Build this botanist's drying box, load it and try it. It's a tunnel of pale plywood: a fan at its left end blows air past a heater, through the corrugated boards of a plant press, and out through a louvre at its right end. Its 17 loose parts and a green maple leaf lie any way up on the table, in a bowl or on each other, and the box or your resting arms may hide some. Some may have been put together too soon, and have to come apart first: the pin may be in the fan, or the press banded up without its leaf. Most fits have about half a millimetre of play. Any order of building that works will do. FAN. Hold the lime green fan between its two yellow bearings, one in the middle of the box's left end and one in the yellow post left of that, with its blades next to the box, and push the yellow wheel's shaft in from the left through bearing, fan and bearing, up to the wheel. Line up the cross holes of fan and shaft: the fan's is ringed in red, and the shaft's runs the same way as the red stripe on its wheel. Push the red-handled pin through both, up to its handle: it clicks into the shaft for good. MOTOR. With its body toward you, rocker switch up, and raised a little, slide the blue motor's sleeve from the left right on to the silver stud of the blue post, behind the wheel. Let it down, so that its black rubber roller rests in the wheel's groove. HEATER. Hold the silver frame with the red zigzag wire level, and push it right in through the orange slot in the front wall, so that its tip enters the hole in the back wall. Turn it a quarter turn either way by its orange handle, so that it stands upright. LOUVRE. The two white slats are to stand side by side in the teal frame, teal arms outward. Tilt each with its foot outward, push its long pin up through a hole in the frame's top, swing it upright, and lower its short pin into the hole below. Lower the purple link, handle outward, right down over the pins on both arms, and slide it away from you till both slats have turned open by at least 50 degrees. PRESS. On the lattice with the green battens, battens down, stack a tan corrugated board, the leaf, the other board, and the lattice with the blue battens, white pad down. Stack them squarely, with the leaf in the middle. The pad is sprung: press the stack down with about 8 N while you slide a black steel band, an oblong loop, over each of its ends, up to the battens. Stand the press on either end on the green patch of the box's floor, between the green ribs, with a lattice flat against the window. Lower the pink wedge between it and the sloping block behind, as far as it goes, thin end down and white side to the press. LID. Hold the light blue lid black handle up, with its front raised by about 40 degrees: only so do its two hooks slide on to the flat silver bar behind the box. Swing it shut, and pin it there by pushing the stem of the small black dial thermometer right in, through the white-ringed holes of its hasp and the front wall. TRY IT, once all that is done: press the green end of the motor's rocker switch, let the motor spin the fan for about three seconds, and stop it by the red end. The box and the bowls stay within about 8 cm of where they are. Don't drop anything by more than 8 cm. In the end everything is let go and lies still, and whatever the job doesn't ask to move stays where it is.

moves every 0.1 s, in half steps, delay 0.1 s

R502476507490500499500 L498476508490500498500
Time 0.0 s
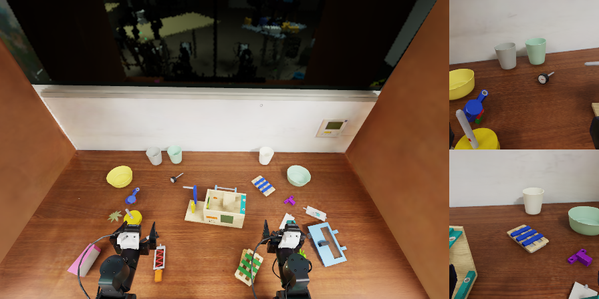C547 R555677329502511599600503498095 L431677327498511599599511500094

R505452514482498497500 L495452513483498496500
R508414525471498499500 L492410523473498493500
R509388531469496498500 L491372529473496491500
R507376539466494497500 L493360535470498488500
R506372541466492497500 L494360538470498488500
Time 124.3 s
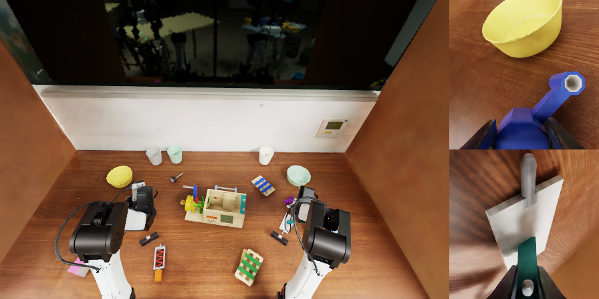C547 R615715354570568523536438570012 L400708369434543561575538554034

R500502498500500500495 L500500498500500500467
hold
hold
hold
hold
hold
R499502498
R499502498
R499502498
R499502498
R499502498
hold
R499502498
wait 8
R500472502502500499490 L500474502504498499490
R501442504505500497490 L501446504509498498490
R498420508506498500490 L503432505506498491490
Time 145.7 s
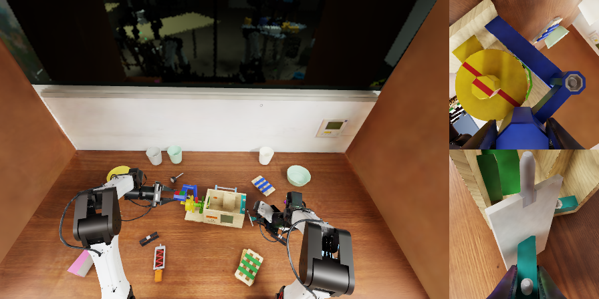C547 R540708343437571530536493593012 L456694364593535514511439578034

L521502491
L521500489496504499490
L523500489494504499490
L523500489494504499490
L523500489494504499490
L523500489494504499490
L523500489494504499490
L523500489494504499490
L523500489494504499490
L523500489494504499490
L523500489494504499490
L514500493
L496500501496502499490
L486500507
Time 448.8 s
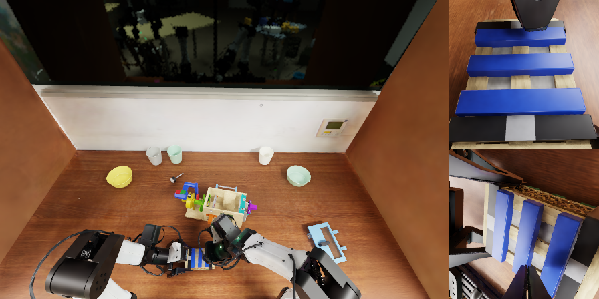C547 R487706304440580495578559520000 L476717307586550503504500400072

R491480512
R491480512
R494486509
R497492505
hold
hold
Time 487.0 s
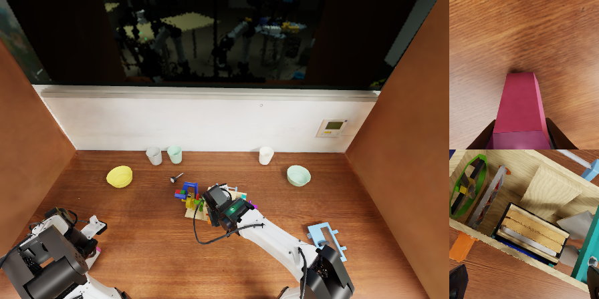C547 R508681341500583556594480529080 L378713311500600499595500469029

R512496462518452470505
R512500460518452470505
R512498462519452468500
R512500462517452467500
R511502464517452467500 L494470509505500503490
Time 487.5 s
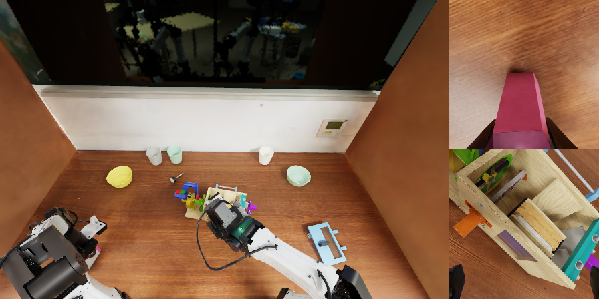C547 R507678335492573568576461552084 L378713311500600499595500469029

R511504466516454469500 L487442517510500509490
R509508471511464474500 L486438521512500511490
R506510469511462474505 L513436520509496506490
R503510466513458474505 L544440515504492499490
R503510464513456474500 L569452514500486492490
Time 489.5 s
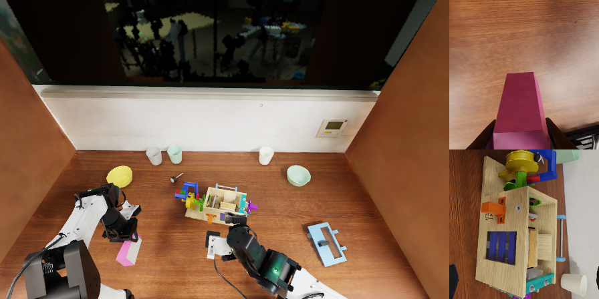C547 R506670320460555573505421562093 L426694317524596487597476502029

R497524470504468483500 L577474507496476484490
R498526467505466481500 L591474507494476482490
R499530471503472482500 L571478504496478484490
R501530473503472480500 L571476504496478484490
R501528473505470481500 L579474508496476484490
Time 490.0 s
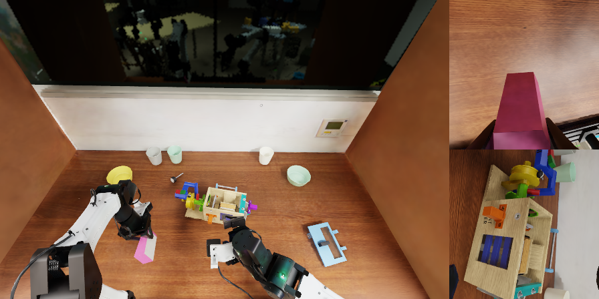C547 R506668317454553571492418557093 L438691318532594486594469513029

R503528472505468479500 L593470509496476483490
R502530476503474482500 L570474508498478485490
R502526476504472483500 L571474506496478484490
R502522476506472483500 L579476506492476482490
R501518471506468483500 L594474505491476479490
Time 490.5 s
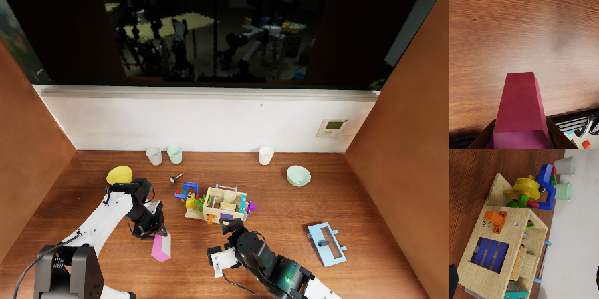C547 R505666314446552567477415547093 L454689319541590485589463525029

R500522475504474485500 L570478501490480483490
R498508477507472487500 L571482498486478484490
R496496476509470488500 L579486499484476483490
R494482474513466489500 L594488497480476482490
R495482480510474492500 L567492495481480487490
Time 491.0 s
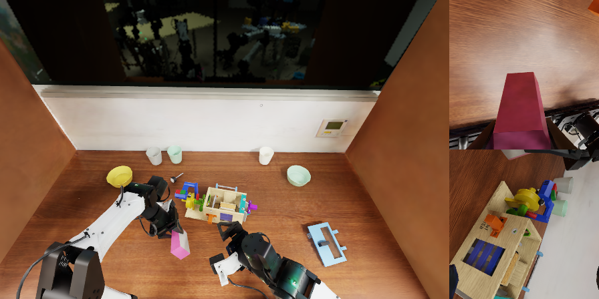C547 R505666311441553561463415538093 L470686320551585485582457537029

R493482478512472493500 L567490495481478487490
R496490474513468489500 L575486499483478485490
R497492472514466487500 L584484495481478485490
R495488470516462486500 L575484497481476485490
R492486465517456484500 L568482501483474487490
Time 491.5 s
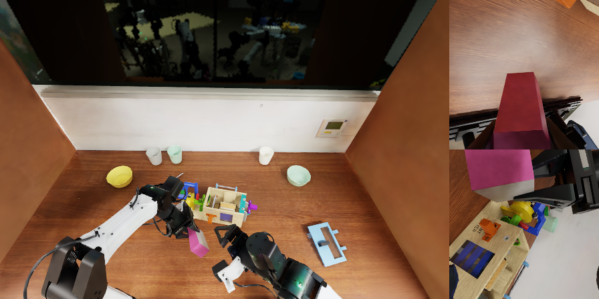C547 R504663308436552556454415526093 L482685320558580485575454548029

R494486466516458486500 L544486499484480492490
R492486467516462487500 L522492493487488495490
R492506475509472490500 L509496496493494496490
R494522482502482490500 L509496498497498497490
R495532486496488491500 L507496498
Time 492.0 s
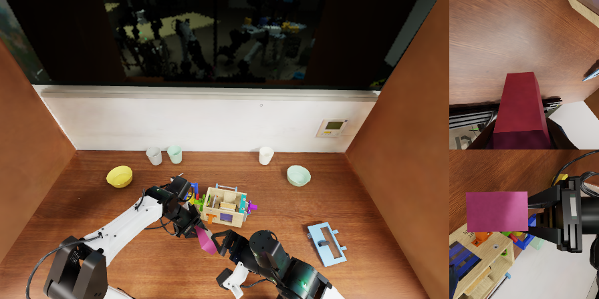C547 R504662304431554548443419508093 L488684320562578486569456558029

R497540489492492492500 L507496498
R497544489490492491500 L507496498
R497548487490494491500 L506498500
R497550487490494491500
R497550489490494491500
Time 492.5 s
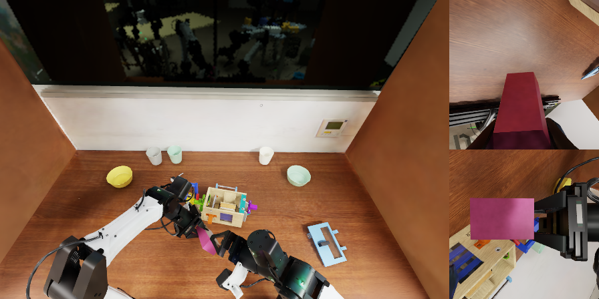C547 R503664304432556547441420509093 L489684320563577486568455558029

R499546489490496491500
R499540487491496494500
R499536487493496494500
R499532487493496494500
R501530490493498496500
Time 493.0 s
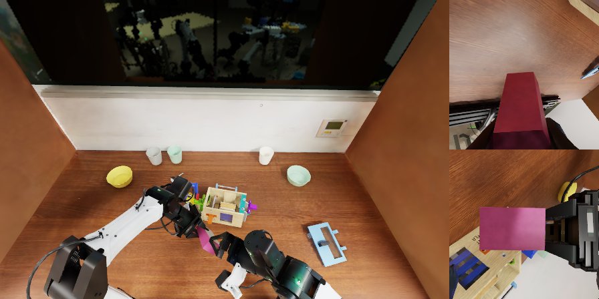C547 R502666303432558545439421509093 L489683320563577486568455558029

R500530492493498496500
R502530492493498496500
R502530490493498496500
R502524492495498497500
R501514494
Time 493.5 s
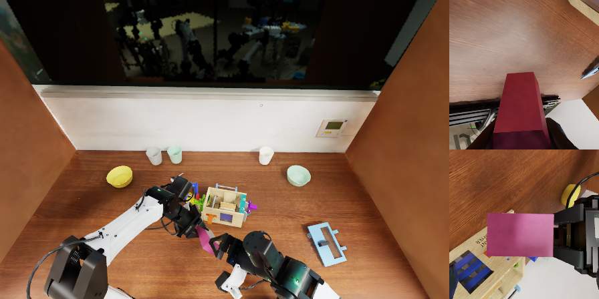C547 R503669303433560544438423510093 L489683320563577486568455558029

R499506496
R499502496
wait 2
R492510500
R486518505499500498500
R477526509499504498500
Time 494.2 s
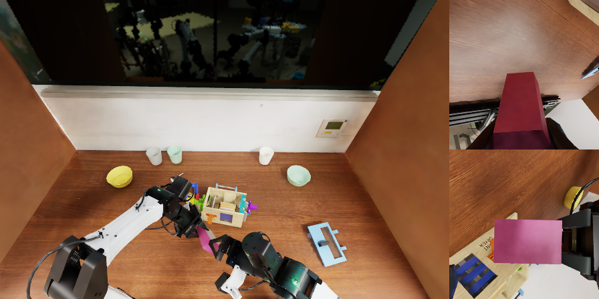C547 R502671303433560543437423511093 L489683320563577486568455558029

R476530514500506498500
R486524515500508498500
R492520516501510496500
R490514516503508497500
R490514516503508497500
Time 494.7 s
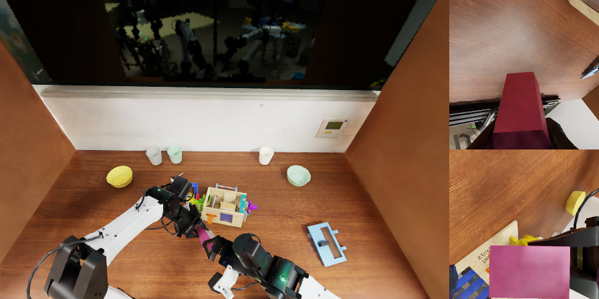C547 R496675304433561542438423511093 L489683320563577486568455558029

R492516515503508497500
R495510513502506499500
R495508513502506499500
R492504515504506501500
R492504515504506501500
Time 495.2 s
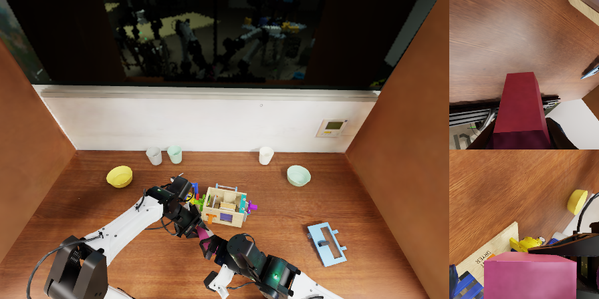C547 R494677305433561544438423512093 L489683320563577486568455558029

R498504510502506499500
R502502509502506499500
R502500507502504499500
R502500509
R502500507
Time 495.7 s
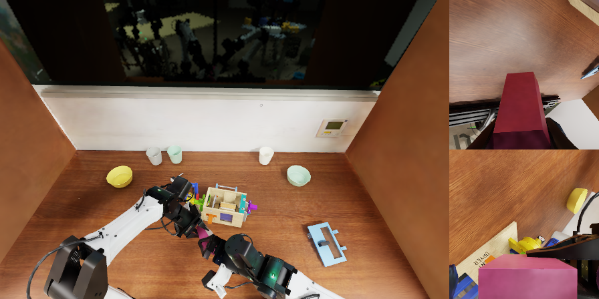C547 R493678306434560545438423512093 L489683320563577486568455558029

R502498507
R503498505
R501498504
hold
R500498502502502500460
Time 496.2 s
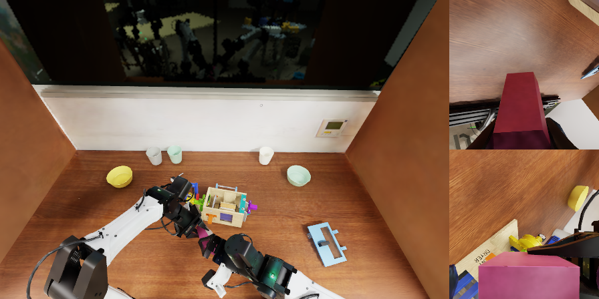C547 R494678306435560546438423513093 L489683320563577486568455558029

R500498502502500500460
R500500500500500500476
R500500498500500500491
R500500498500500500491
R500500498500500500491
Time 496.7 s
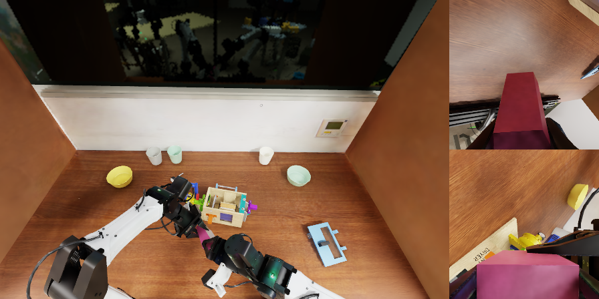C547 R494678307435560547438423513058 L489683320563577486568455558029

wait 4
L498500500500500500518
L498500500500500500518
L500500500500500500512
hold
hold
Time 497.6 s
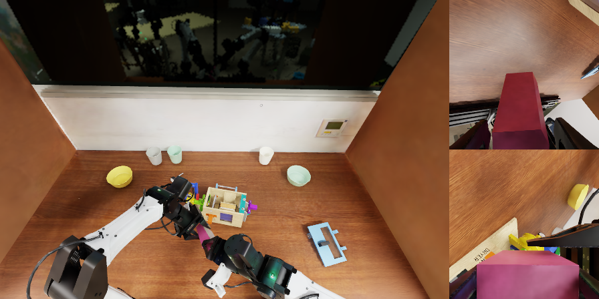C547 R494678306435560547438423512058 L489683320563577486568455558045

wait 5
L487478503502498499500
L474458506505498495500
L463444509509500498500
L456436511513502499500
L460448519517512504500
L462470525518518509500
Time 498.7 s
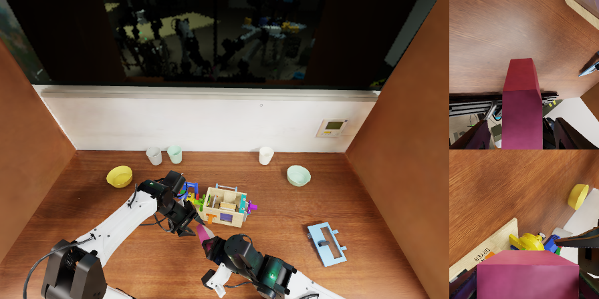C547 R494678306435560547438423513058 L484676321562577486568456558045

L463486538525526515507
L459500547528530520507
R498482514495508503490 L451506562531534523507
R497464526492516508490 L442510572535536523500
R493456527495516511490 L453512554526528519500
